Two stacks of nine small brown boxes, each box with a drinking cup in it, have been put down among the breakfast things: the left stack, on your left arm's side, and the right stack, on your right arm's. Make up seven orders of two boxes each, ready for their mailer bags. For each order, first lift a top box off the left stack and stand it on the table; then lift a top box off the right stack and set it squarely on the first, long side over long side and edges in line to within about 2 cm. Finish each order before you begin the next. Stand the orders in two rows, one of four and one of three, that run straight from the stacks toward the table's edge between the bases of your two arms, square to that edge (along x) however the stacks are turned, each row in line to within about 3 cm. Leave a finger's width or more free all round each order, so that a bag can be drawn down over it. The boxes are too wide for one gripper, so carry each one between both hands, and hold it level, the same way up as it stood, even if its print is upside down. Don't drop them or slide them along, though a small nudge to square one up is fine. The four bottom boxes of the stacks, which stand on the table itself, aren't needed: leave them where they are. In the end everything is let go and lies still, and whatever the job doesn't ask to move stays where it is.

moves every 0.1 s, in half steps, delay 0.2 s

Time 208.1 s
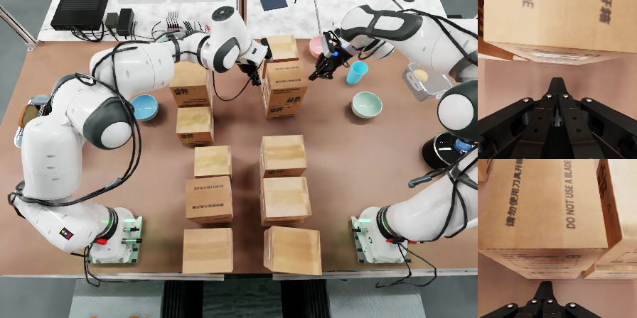C569 R572708421450587495490500600000e622599317 L518708415534594504516499401001e413619328

R502502494
R502502494
R502502496
R500502496
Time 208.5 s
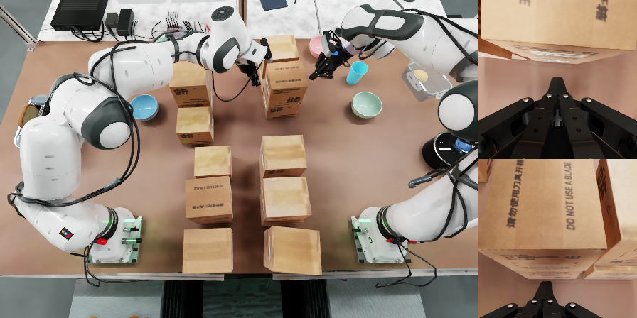C569 R572708421450587495490500600000e622598317 L517708414534594504516498401001e412618328

hold
hold
hold
hold
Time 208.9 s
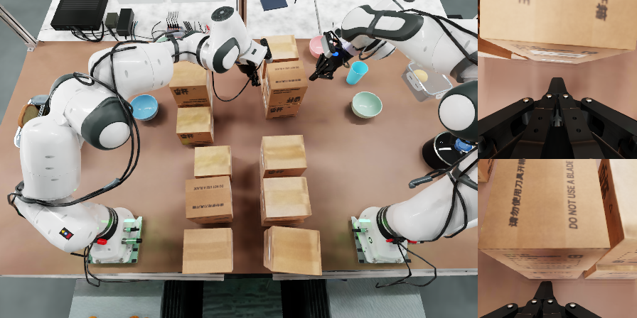C569 R572708420450587495490500600000e622598317 L517708414534594504516498401001e412618328

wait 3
R486504506500504500500 L514504510502500502500
R468508510498506498500 L530508520
R452508510498508500500 L546508526
R440510512498508500500 L560512530
R436510510 L568514526
R438510508498504502500 L570516520502502498500
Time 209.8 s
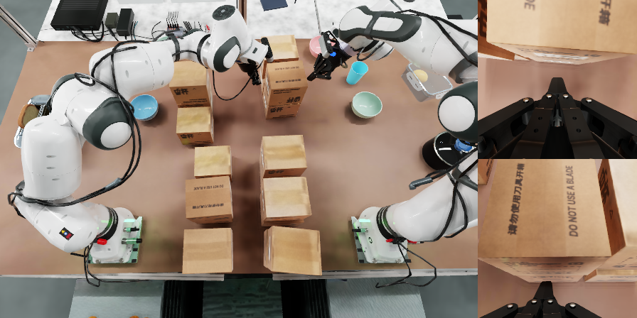C569 R569708420450587496491500600000e622598316 L518707415533594505516499401001e413620328

R442512508496502504500 L564514516502502496500
R448512508496502504500 L558512512502500494500
R446510506494502506500 L556508508502500492500
R446510506494502506500 L556508506504500490500
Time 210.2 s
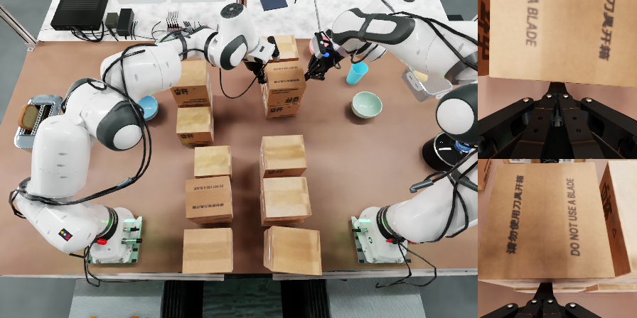C569 R563708419450587496492499600000e620598316 L523708416533594504516499401001e416625330

R450510502494502506500 L550508502504500490500
R452508498494502506500 L546508498504500490500
R458484490494500504500 L544482496504500490500
R462460484492498502500 L540458494504500490500
R462432480492498502500 L536428488504500490500
R464404476494498502500 L532402482504500490500
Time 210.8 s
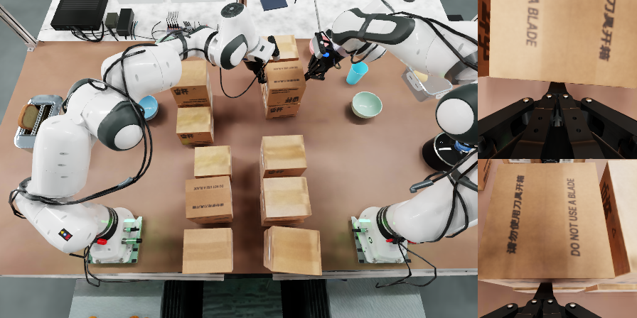C569 R564708419450587497492499600000e620598315 L523707417533594504516499401001e416625330

R450390456 L512386460500500490500
R436386436 L492382438498502490500
R415390421494500500500 L471384418496506488500
R403396409 L459386402494510488500
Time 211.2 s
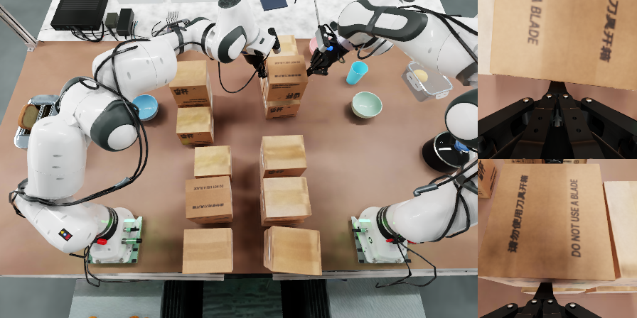C569 R563697417449586496492500600000e622595310 L522697416534594506516501401001e414620327

R393404405496502498500 L449394392494512488500
R389410407498504498500 L443400390494514488500
R395424415 L447414396496512488500
R401436425500504498500 L453426404496512488500
